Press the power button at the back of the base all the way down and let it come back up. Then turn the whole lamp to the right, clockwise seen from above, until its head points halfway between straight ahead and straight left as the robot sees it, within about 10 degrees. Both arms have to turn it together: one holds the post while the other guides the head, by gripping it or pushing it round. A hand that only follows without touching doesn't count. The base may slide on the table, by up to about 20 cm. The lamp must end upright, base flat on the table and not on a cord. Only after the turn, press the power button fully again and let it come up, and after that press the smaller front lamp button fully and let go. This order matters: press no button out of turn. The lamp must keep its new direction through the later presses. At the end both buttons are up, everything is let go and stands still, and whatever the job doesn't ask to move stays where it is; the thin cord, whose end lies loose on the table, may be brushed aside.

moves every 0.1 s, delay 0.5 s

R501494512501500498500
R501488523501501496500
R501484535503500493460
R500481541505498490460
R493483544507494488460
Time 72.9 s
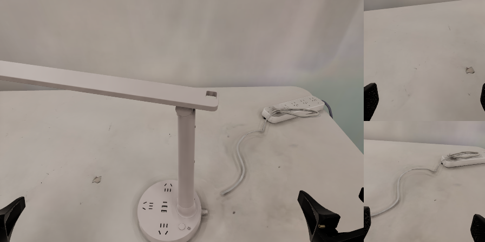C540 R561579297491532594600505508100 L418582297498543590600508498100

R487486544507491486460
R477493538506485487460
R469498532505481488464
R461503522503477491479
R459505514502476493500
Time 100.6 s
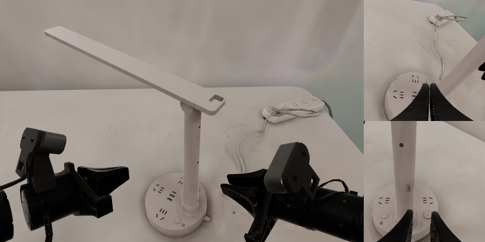C540 R519584305426540554558498581008 L476576304567539563574461445000

R503511503497498497500 L505518490503508508500
R503512503497498497500 L505519489503509509500
R502509502498498498500 L503514492502506507500
R502508502 L502512493501505505500
R501507501 L501512493501504505500
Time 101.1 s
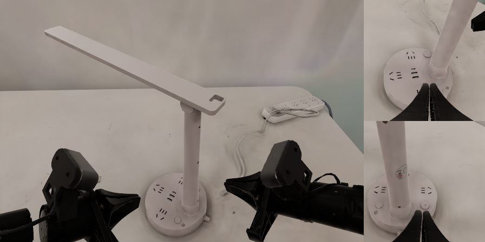C540 R520589308426545550556500583000 L479587298569549553567482428000

R501508501499499498500 L501513492501504505500
R502507501 L501513492501505505500
R502507502498499498500 L501512494501504504500
R502507502 L502511493501504504500
R502507502 L502510494501504504500
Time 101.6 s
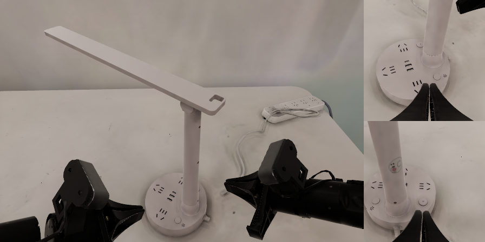C540 R521591309426548547554501584000 L481592295570553549561492421000

R502506500 L500508496500503503500
R502505499 L499506497
R502504499 L499505498
R501504499 L499505498
R501504498 L499504499
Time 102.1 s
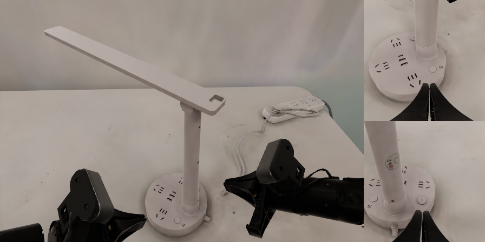C540 R521593310426549546553501585000 L482595293570555546556499417000

R501503499 L499504499
R501503499 L499504499
R501502499 L499503499
hold
hold
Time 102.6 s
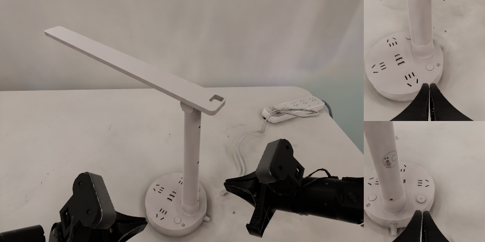C540 R521593310426549546553501585000 L482596292570556545553501415000

hold
R491502507 L506501503
R483504515500500501500 L512501506
R475507520 L518501510
R472508523 L523499513
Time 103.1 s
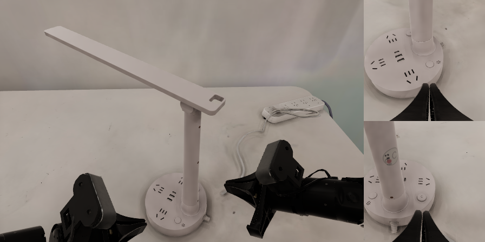C540 R521594310426550545553501585000 L482597292570557544554499416000

R471513520 L524500513502501498500
R471516518 L523501512
R482512512 L516499509
R489514508 L514500507501501499500
R493517505500502499500 L514501507
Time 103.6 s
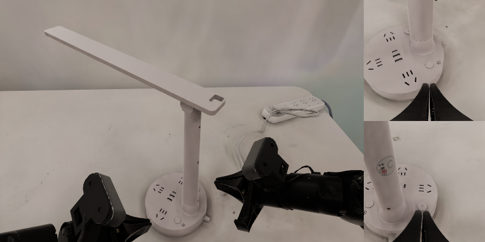C540 R516596313425549544551502586000 L484599293569558544554499416000

R494512504 L512500506
R495510504 L512499506
R497509503 L512500506501501498500
R498506503 L511499504
R498506502 L510499504
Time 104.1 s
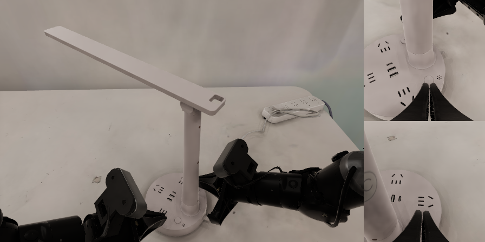C540 R507602318426551544552502585000 L490601297569558543554499416000

R498506501 L510499504
R499507501 L510500504
R499506501 L510500504
R500507500 L510500504
R501509499 L510500504502502499500
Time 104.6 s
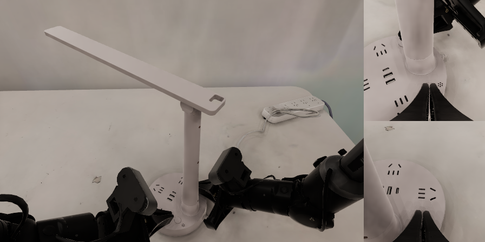C540 R506608318427552544553502585000 L493603299569558543554499416000

R502509499 L509499503
R503509498 L507497502
R503509498498501498500 L506496502
R504509497497501497500 L505496502
R504509497497501497500 L505496502
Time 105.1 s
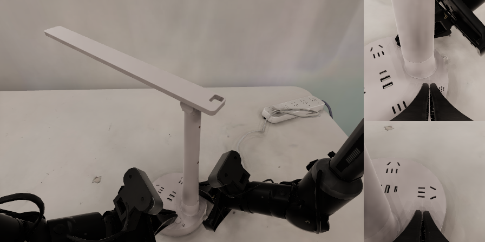C540 R506610319425549545552501585000 L495605300569558543554499416000

R504509497497501497500 L505496501
R504509497497501497500 L504496501
R504508498497501497500 L502498500
R503507498498501498500
R503507498498501498500
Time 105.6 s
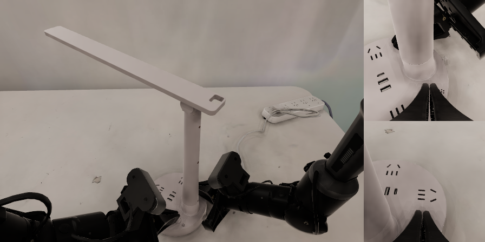C540 R505610319425547546552500585000 L496606300569558543553499415000

R503506498498501498500
R503506497498501498500
R503506497498501498500
R503506497
R503492497
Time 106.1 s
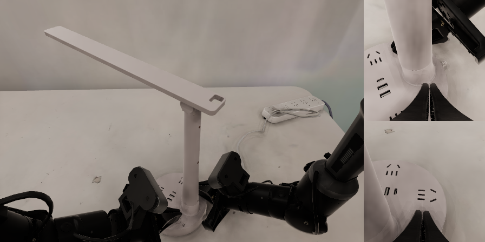C540 R505610319425547546552500585000 L497605300570557543552499415000

R504478497498499499500
R509466496498499500500 L500503500
R511456494500499503500 L501506500
R509455496503499505500 L501508500
R515458494504498505500 L499510500
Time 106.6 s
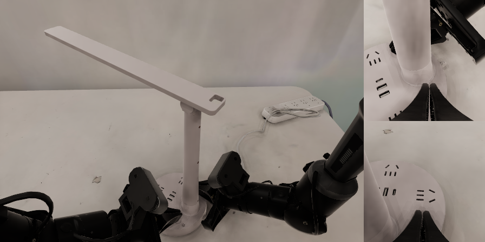C540 R505610320425547546553500585000 L497605300570557543552500415000

R520460493504498506500 L498512500
R514470494504498505500 L498509500
R513474492504497505540 L497509499
R513474492504497505540 L496509498
R514472492504497505540 L495510498
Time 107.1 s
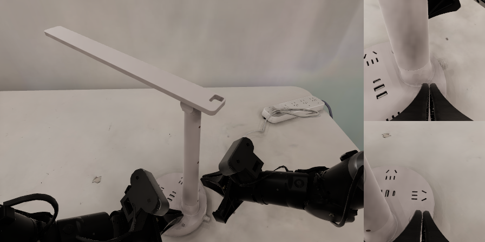C540 R511600319428551546555502584000 L498606300571557542552500414000

R506478491504496505540 L495509498
R504481490503496504540 L494508498
R504483490503496504540 L494507498
R505483491503497504523 L494507498
R503484491503496504509 L495507498
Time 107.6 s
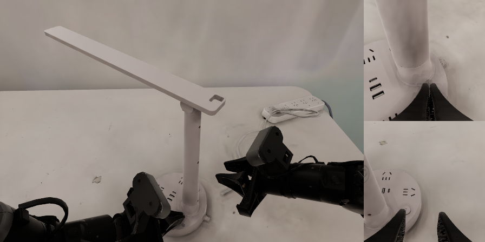C540 R521592318427549548556501583038 L498609301571556543551500414000

R502485491503496504500 L495507498
R501485491503496503500 L494507498
R501486491502497503500 L494508498
R501486491502497503500 L493509498
R499488493502497503500 L493508498498499502500
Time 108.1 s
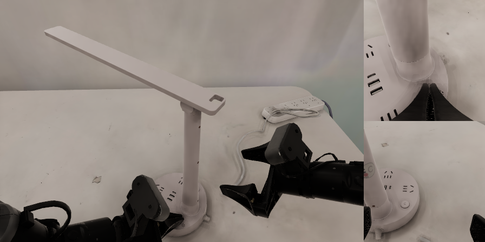C540 R525589316426547549556501583099 L498610300571556543551500414000

R496489494502496503500 L493508498498499502500
R495489494503496503500 L493508498497499503500
R495489495503497503500 L493508497497499503500
R494489496503497503500 L493508497497499503500
R494490495503497503500 L494508497498499502500
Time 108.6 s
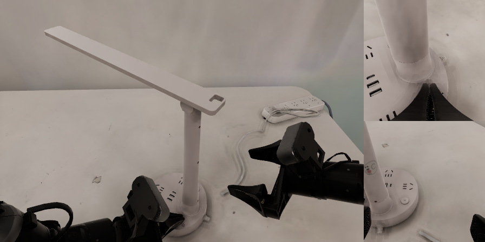C540 R528587315426547549556502583099 L498610300572554543551500414000

R495492496502497502500 L495507498
R497495497 L496506498
R499497499 L496505499
L497505498
L497505498
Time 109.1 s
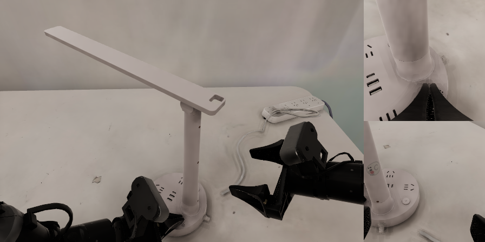C540 R528586314425545548555502584099 L498610300572554543551500414000

L497505499
L497504499
L496493498
L496481498500500501500
L492464496501499498500
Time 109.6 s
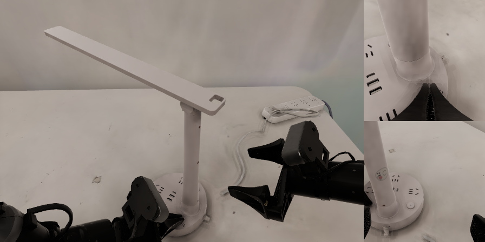C540 R527584313423544547553502585099 L498610300572554543552499414000

L491449496503499495500
L492439497506499491500
L491438497507499489500
L488445495507499489540
L487450493507499489540
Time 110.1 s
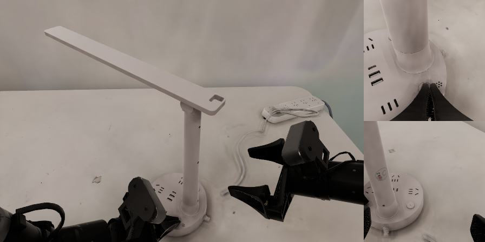C540 R527584313423544547553502585099 L495610298570558541552499414000

L485454491508499489540
L483456490508499489540
L491464495507500491540
L499472500506500492539
L506476504505500493522
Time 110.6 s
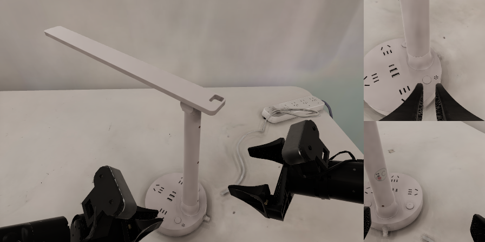C540 R527584313423544547553501585099 L487595294571555544553499415021

L508476505505500493508
L509476506506500493500
L509475507506500492500
L509477506505500493500
L508481504504500494500
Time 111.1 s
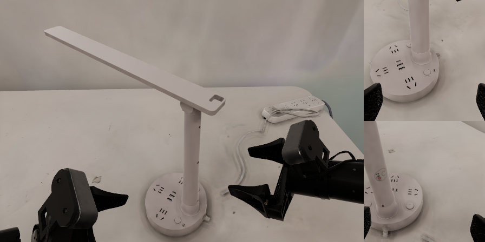C540 R527584313423544547553501585099 L480589290572552546554499416095

L505488503503501496500
L502495501
hold
hold
hold
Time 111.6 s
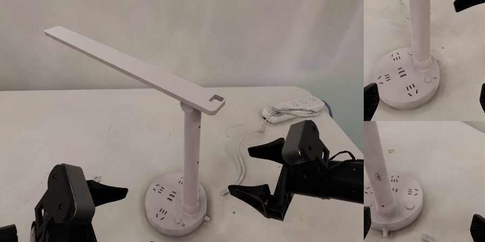C540 R527584313423544547553501585099 L481585291574547548555499416099

L499502500
hold
hold
L499502500
hold
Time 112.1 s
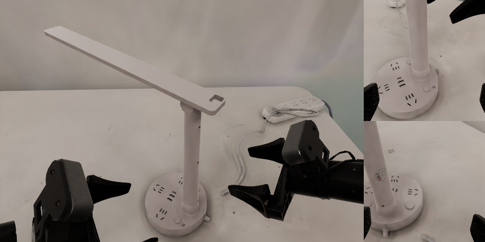C540 R527584313423544547553501585099 L482583291576544548553499415099

hold
hold
hold
hold
hold
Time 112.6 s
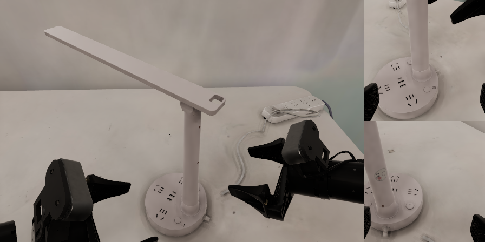C540 R527584313423544547553501585099 L482583291576544548553499415099

hold
hold
hold
hold
hold
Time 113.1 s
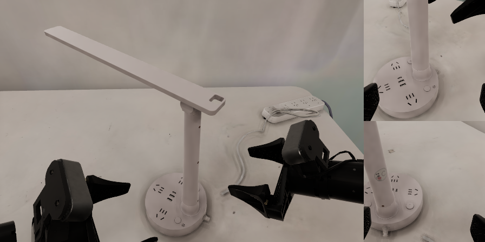C540 R527584313423544547553501585099 L482583291576544548554499416099

done
